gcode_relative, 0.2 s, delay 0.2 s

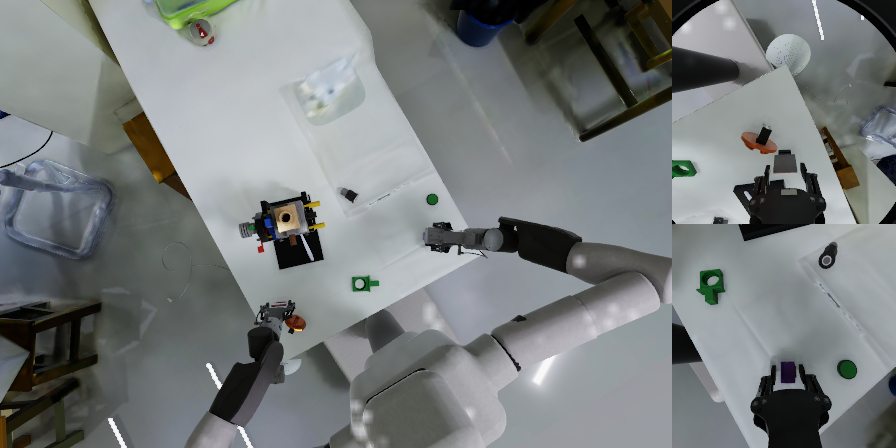R 227 -284 19, 32 39 -86, 77 -63 0, 41. L 307 207 50, 23 -14 -96, 49 87 -1, 58. Camera 352 -34 1318, 5 -2 -100, -55 -84 -1

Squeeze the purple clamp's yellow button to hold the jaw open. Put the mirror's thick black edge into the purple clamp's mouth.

T1 G91 G1 X0.3 Y0.1 Z0.2 A0.0 B0.0 C0.0 S0.0
T2 G91 G1 X0.0 Y0.0 Z0.0 A0.2 B0.2 C0.0 S0.1
